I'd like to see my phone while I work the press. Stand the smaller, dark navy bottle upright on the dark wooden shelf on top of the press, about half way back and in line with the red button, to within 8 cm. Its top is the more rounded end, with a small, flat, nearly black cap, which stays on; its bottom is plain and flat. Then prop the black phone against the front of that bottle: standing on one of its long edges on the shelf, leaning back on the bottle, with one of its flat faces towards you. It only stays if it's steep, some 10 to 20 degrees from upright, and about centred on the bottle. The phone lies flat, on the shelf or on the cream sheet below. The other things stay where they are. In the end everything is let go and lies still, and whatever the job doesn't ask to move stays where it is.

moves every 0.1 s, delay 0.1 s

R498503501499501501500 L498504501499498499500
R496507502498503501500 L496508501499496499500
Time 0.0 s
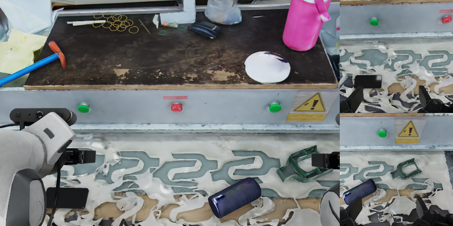C552 R583664333501587550600502495088e558621184 L430664342501587550600501495088e441621190

R490517505496507503500 L489520504497489497500
R484526508493512504500 L483530506496483496500
R477537512490516506500 L475543510494475494500
R473545516488520508500 L470553512492470493500
R472550519487522509500 L468559514491467493500
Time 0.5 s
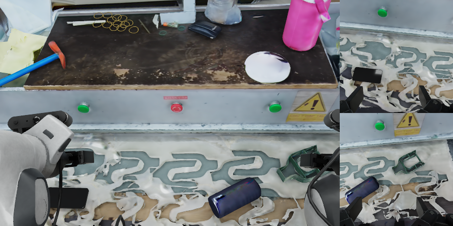C552 R578672334502590543599505484088e557618188 L426673342498589545599496511088e443617194

R472552521487524509500 L467561515491465492500
R473553521486524509500 L468561516491465491500
R473553521486525509500 L468561517491465491500
R473551522486525509500 L468561517491465490500
R472549524486525509500 L468561518491465490500
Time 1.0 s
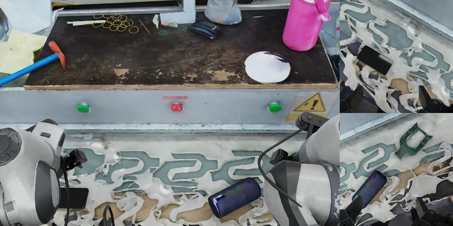C552 R567692338502597526589510456088e556605204 L414695345490594532585491552088e450604213

R471549525486524509500 L468560520491465490500
R470549526486524510500 L468559522490464490500
R469551526486525510500 L468560524490464490500
R468551526485525510500 L468561525491465490500
R468552526485525510500 L468562526491465491500
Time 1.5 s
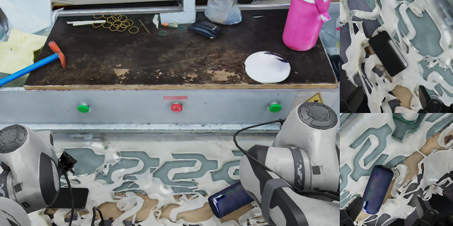C552 R556711343497600509572509431088e556595228 L402717347491598516553492584088e446594242

R467552526485525510500 L467563525491465491500
R469547525487522510500 L469557524492469492500
R472543524489520509500 L471551523493473493500
R479531520492516507500 L477538520495480496500
R484521517494512505500 L482526517497485497500
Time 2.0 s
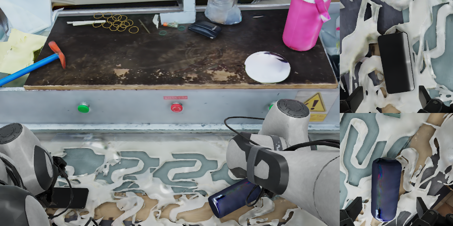C552 R546729348487599495551502414088e559593254 L393738352499600502516498599088e432594269

R489510513497508503500 L487513514498491499500
R493503510499506502500 L490504511500495501500
R495498508500504502500 L493499508500497501500
R496497506500503501500 L494497506
R497497505500503501500 L495497504
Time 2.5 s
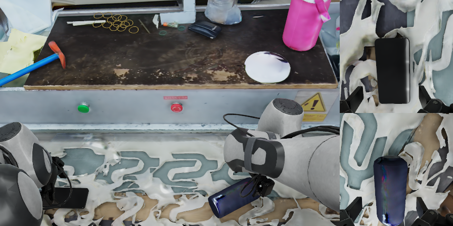C552 R543733351484598491545500411088e561594263 L390744355501600500506500600088e426597277

R497497504500503501500 L495497504
R498498503 L496498503
R499499502 L497499501
hold
hold
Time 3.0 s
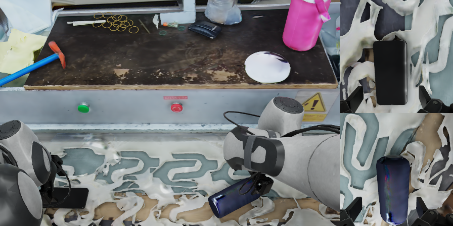C552 R542732352483598492543500410088e561594263 L389743356500600500505500600088e426597277

hold
hold
hold
hold
R498507498 L500506499
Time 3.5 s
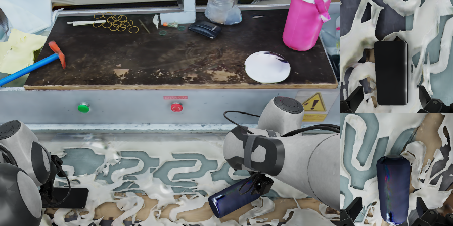C552 R542733352483598492543500410088e561594264 L389743356500600499505501600088e426598278

R497514497 L500512499
R495528495 L500524498
R494538495 L499532499
R494538495 L499532500
R494537495 L500530501
R495531496 L500525502
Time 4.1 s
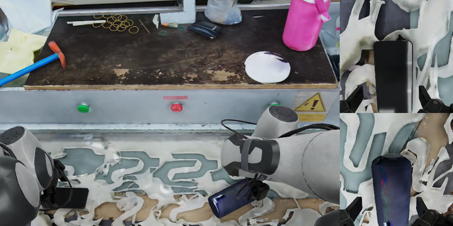C552 R540742351482598491543499410088e562596270 L389751354501600498505502600088e423600282

R496526497 L500519504
R496522497 L499515505
R497518497 L499512505503500501500
R498513497 L499509505503500501500
R498511497 L500508504
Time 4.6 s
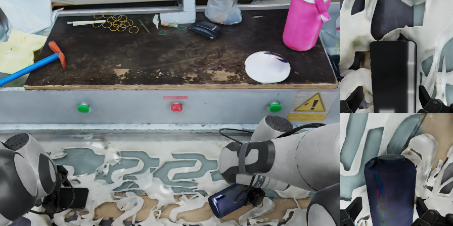C552 R539750350481598490542499409088e564599278 L389758354501600498505502600088e420603287

R499511497 L500507504
R499511497 L500507504
R499512497 L500507504
R500510497 L500506504
R500507497 L500504504
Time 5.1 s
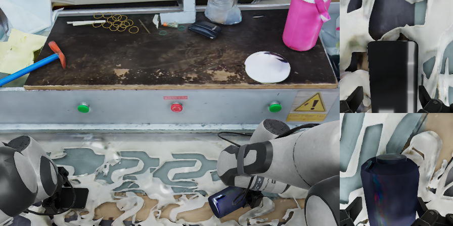C552 R538754350481598490542499409088e564600281 L389760354502600498505502600088e418604289

R501504498502499498500 L500502504
R501502498502499498500 L500501504
R502501498502499498500 L500501504
R502501498502499498500 L500501503
R502501497 L501501501
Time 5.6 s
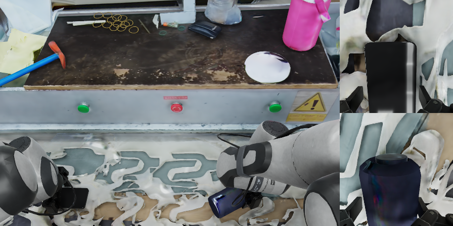C552 R538755350481598491542500409088e564601282 L388761354501600499505500600088e418604289

R503501497
R504500498
R504499499
R504498500 L501500498
R503498500 L501500498
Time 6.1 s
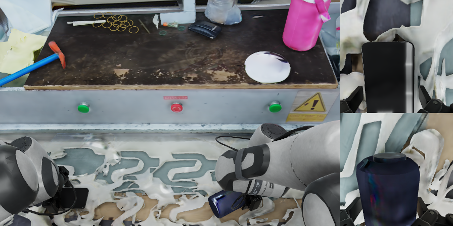C552 R538756349482598492542500409088e564601282 L389761355500600500505500600088e418605290

R501498500 L501499498
R500498500
hold
hold
hold
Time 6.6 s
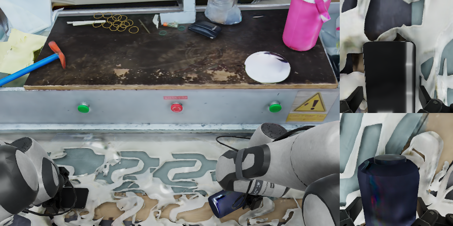C552 R538755350483598492543500410088e563601282 L389761355500600500505500600088e418605290

hold
hold
hold
R500500499500500500460 L500499500500499500460
R500500499500500500460 L500499500500499500460
R500500499500500500460 L500499500500500500460
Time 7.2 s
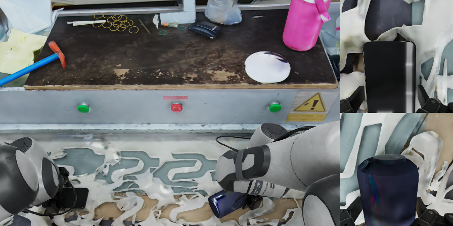C552 R538755349483598492543500410081e563600281 L389761355500600500505500600080e418605290

R500500500500500500460 L500499500500500500460
R500500500500500500460 L500499500500500500460
R500500500500500500460 L500499500500500500460
R500500500500500500460 L500499500500500500460
hold
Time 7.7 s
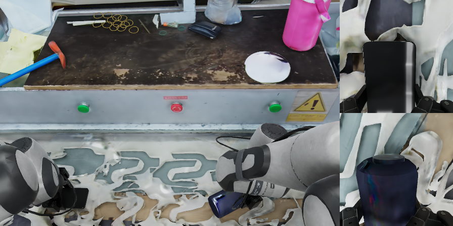C552 R538755349483598492543500410074e563600281 L389761355500600500505500600074e418604290

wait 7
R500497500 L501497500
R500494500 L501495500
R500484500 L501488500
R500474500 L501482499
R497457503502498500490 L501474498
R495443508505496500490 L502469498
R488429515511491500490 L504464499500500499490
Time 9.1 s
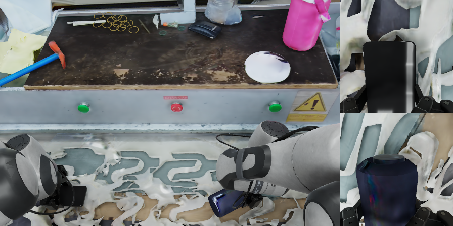C552 R538751349483598492543500410073e562599277 L388756355500600501505499600074e421602286

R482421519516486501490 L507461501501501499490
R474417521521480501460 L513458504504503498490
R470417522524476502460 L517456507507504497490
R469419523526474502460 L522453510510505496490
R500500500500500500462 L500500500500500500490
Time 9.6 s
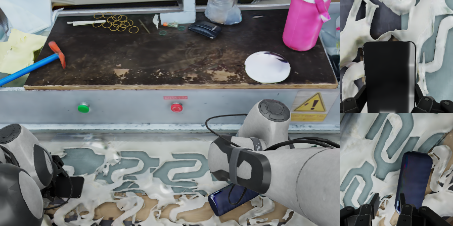C552 R532723360484598512559519422033e558593256 L390742358500600506505494600074e427597277

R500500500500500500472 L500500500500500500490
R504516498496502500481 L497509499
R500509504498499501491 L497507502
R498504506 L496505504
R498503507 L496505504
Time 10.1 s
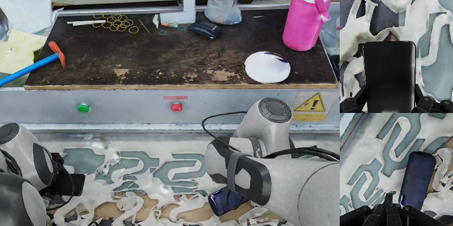C552 R531719359484598515561522424000e557593250 L392739357501600508505492600074e429596273

R498503507 L497505504
R498503507 L497504505
R498503507 L497503506
R498502506 L498501506
R498502505 L498500504
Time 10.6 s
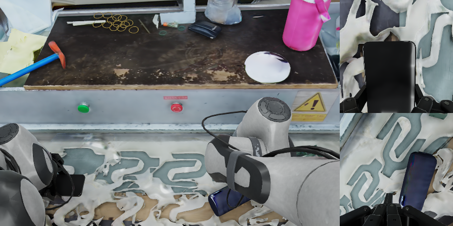C552 R531719360484598515561521424000e557593251 L391740358501600507505493600074e428596275

R498501503
hold
hold
hold
R500499499
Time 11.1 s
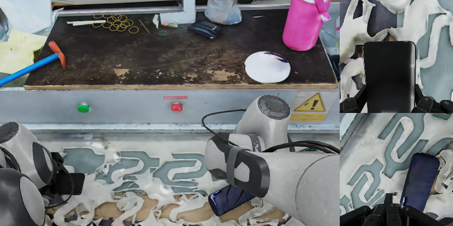C552 R530720361483598514562521425000e557593253 L391740359501600507505493600074e428597275

hold
R501499498500501500540 L502495500501501500490
R502500498500501500540 L505490502503501500490
R504503497498502500540 L512475507507503499490
R506505496497503500540 L520461512511504497490
R508509494495504500540 L530442516516505496490
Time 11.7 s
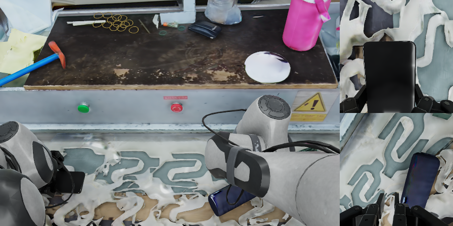C552 R531720361483598514562522424025e557593253 L392738361501599510507489599074e429596274

R509513492493505500540 L537429517519506495490
R510515491492506500540 L543422516520507495490
R510516491491507500540 L548419514521508494490
R511515492491507500531 L549419513521508494490
R511514493490508500521 L549420513521508493490
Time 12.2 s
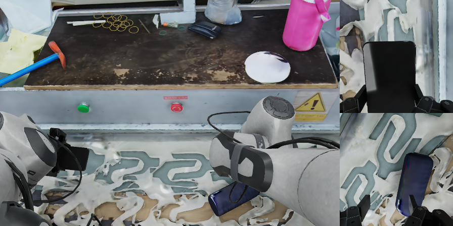C552 R534724359483598510558518421071e558593256 L402714372507594534515466593074e439593259

R511514494490508500512 L548422513521508493490
R512514494490507500500 L547423514521509492490
R513514494490507499500 L547424514521509492490
R513514494490507499500 L547424516521509491490
R514514494490507498500 L547423518522510491490
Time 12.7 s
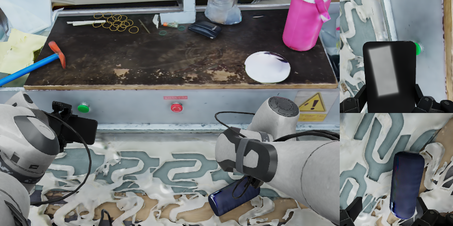C552 R537728357481598502552512416088e559594260 L416686381516581556522442578074e445593242

R514514494490507498500 L547422520522510490490
R514513495491506498500 L542428520520509491490
R513512495491506498500 L538435518518508492490
R511509496493505498500 L529451514513506493490
R509507497494504497500 L522465510510505494490
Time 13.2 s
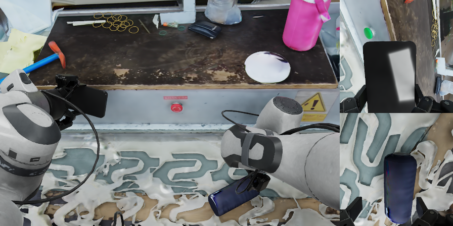C552 R540733355480598495547506412088e561595265 L429661388527564572525424560074e444595232

R508504497495503497500 L514479506506503495490
R507502497496502497500 L509487504504502495490
R507501497496501497500 L507491502503501495490
R507501497496501497500 L507492502503501495490
R507501497497501497500 L508492502502501496490
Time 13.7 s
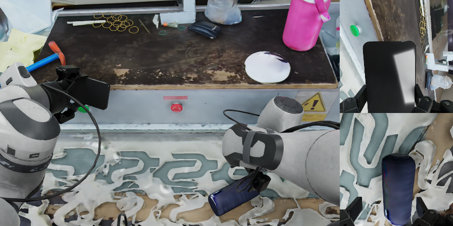C552 R540734355480598494546504411088e562595266 L432655390530560574525420555074e442595231

R505501498497502498500 L508493502502501496490
R502501499 L507493501502501496490
L504495501
L502497500
R498501500
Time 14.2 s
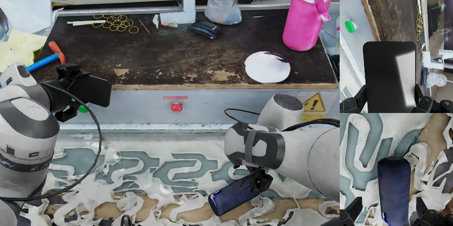C552 R542734355482598491544500410088e562595267 L433654390532558575523418553074e441595230

hold
hold
hold
hold
hold
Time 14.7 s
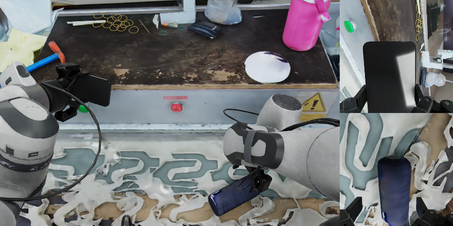C552 R542734354482598491544500410088e562595268 L434653390533557575522418553074e441595230

R499506498501500499500
R498513495
R495526493
R494536491502499498500
R495536491
R495534493
R496529496
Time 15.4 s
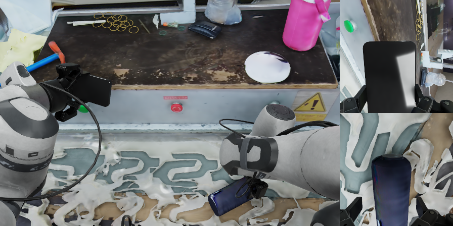C552 R540743352483598490545499411088e562597272 L434653390533557575523418553074e441595230

R497524498
R498520499
R498517499
R499513499
R499511499
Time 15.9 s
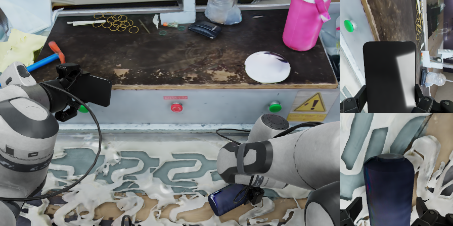C552 R539751351483598490545499411088e563599279 L434653390533557575523418553074e441595230

R499510499
R499510499
R499511499
R500509499
R501506499
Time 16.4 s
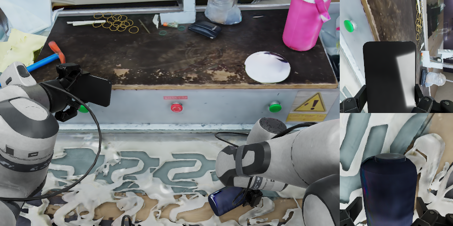C552 R538754351483598490545499411088e563601282 L434653390533557575523418553074e441595230

R501503500
R501502500
hold
hold
hold
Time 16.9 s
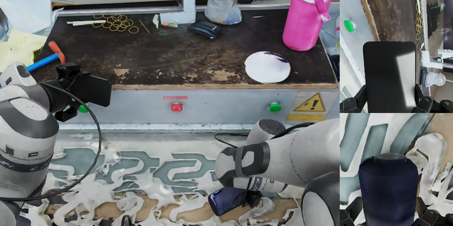C552 R538755351483598491545499411088e564601283 L434653390533557575523418553074e441595230

R501501498
hold
hold
hold
hold
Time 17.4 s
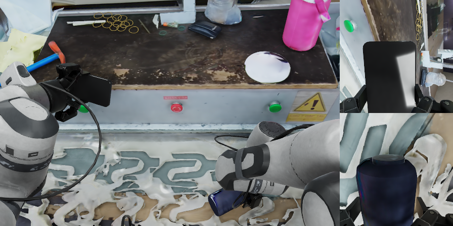C552 R538756351484598492545500411088e564601283 L434653390533557575523418553074e441595230

hold
R500498500500500500460
R500498500500500500460
R500498500500500500460
R500498500500500500460
R500498499500500500460
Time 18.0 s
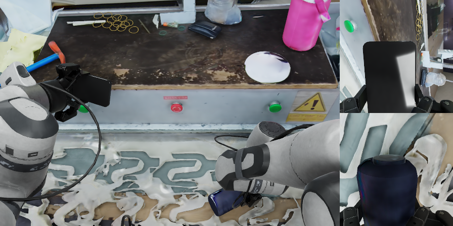C552 R538755351484598492545500411072e563601282 L434653390533557575522418553074e441595230

R500498499500500500460
R500498499500500500460
R500498499
R500498499
R500498499
R500498499
R500499500
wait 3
R500496501
R501492501
R501483501
R501473501
R498458504503499501490
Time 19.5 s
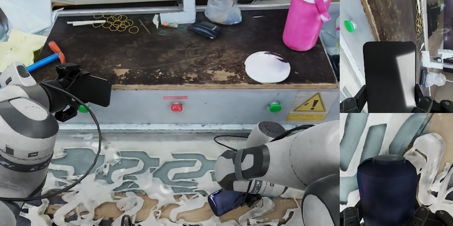C552 R538754350484598492545500411071e563600280 L434654390533557575523418553074e441595230

R495446507505497501490
R489434513511492501490
R484426517515487502490
R478420522521481502490
R473416525524476502490
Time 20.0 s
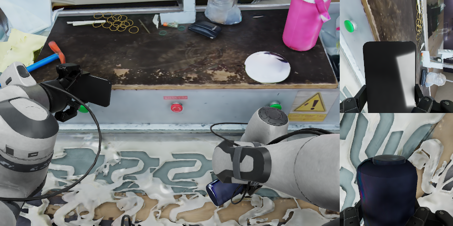C552 R536736355485599501552509415071e560595265 L434654390533557575523418553074e441595230

R469414527527474502490
R468413529528473502490
R468413531529473502490
R469413534530473503490
R470413536530473503490
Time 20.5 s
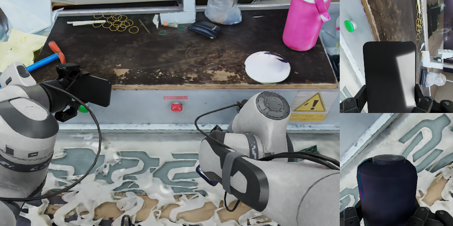C552 R525706365481595527575531442071e556593244 L434654390533557575523418553074e441595230

R470412539531473503490
R469411541531473503490
R468410543531472503490
R468410545530472503490
R469410546530473503490
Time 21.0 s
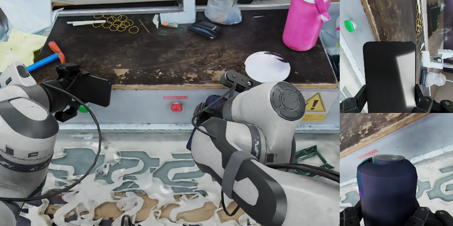C552 R513674376466579551588546489071e561593234 L434654390533557575523418553074e441595230

R471419554530473503490
R472429561531474503490
R475450573530475502490
R483472568523482501490
R485485577522484499490
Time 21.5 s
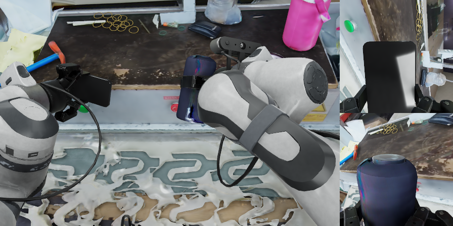C552 R504651387445559559583547530071e566593239 L434654390533557575523418553074e441595230

R488492565517489499490
R484493577521485499490
R481493589525481500490
R479493603530477500490
R480495614532477500490
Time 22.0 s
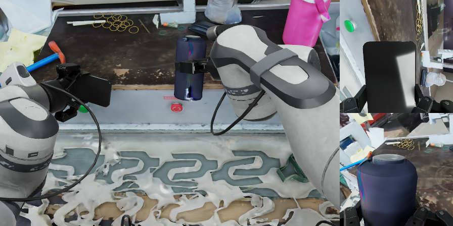C552 R500650406432545558573538556071e562594258 L434654390533557575523418553074e441595230

R481498619533477500490
R480501620533477500490
R480505611531480500490
R480509602528482500490
R481512582522487500490
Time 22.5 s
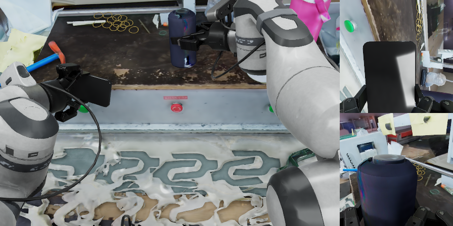C552 R494651438416527547552516584071e554606289 L434654390533557575523418553074e441595230

R482512565517491500490
R484509547512494501490
R486504533510497502490
R490499523508498502490
R493496517507499502490
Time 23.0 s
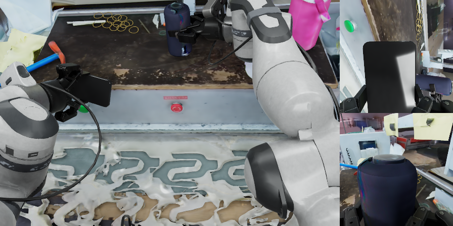C552 R491656454412523542544505590071e552622308 L434654390533557575523418553074e441595230

R495495514506499502490
R496496512506499502490
R497499511505499502490
R497501511505499502490
R497501510504499502490
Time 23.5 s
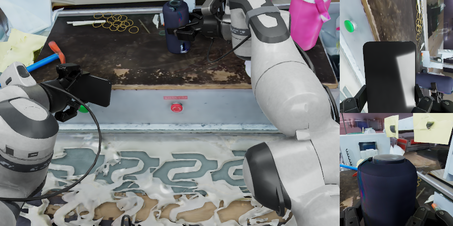C552 R490655455412522542544503590071e551624309 L434654390533557575523418553074e441595230

R497501508503500501490
R498499505
R499497502
R500496500
R501497499
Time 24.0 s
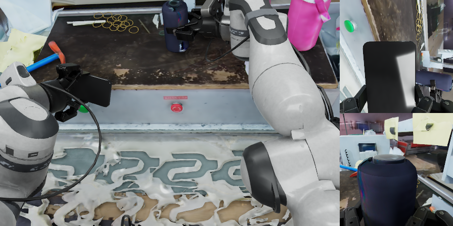C552 R489656458411519542543501590071e551627312 L434654390533557575523418553074e441595230

R501499498
R501501498
R501501498
R501501498
R501501498
R501501498
R501501498
R501501498
R501500498
R501500498
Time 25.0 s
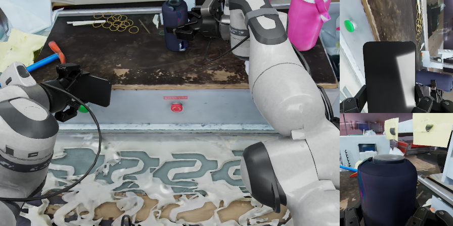C552 R489655458411519542543500590071e551627312 L434654390533557575523418553074e441595230

R500499498
R500499498
hold
hold
hold
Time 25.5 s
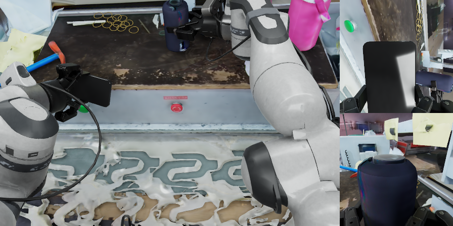C552 R490655458412519542543501590071e551626311 L434654390533557575523418553074e441595230

hold
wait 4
R500502501
R500503501
R499506501
R499509501
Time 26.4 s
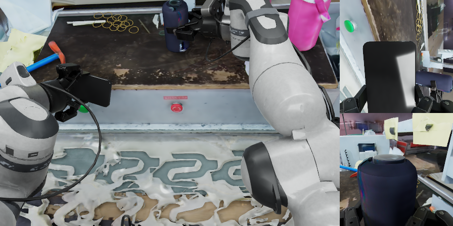C552 R489656457412520543544501590071e551626311 L434654390533557575523418553074e441595230

R499511501
R499510501
R499509502
R499506502
R498504502
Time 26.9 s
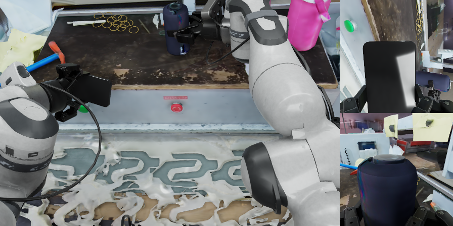C552 R490658457412521543544502590071e551626311 L434654390533557575523418553074e441595230

R498502503
R498501503
R498501503
R498501503
R498501503
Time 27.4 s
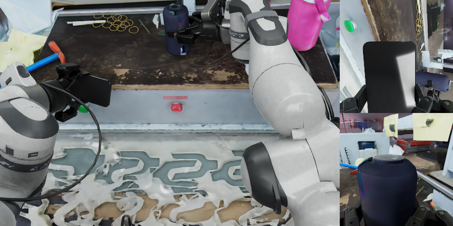C552 R490659457412521543544501590071e551626311 L434654390533557575523418553074e441595230

R498502502
R498502502
R499501502
R500499502
R501498502
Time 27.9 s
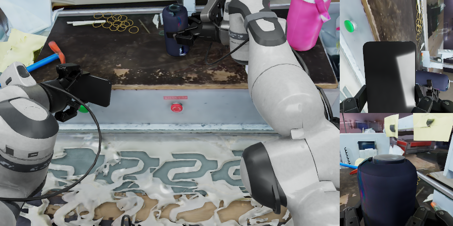C552 R489660457412520543544501590071e551627311 L434654390533557575523418553074e441595230

R501498502
R501498502501499501516
R501499502500499501516
R501499501500499501516
R501501500500499500512
